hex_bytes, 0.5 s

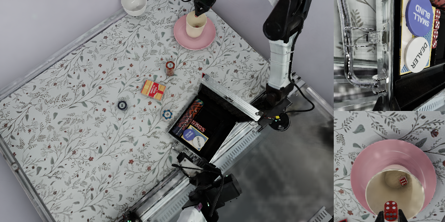R 133 622 565, -22 98 1, 53 11 84, 14. L 142 724 -30, 12 81 57, 52 -54 66, 11. Camera 759, 0 97 23, 100 0 0

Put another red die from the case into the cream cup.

7FF81FA8E8087FB7FFEA5800800800800800800FFF
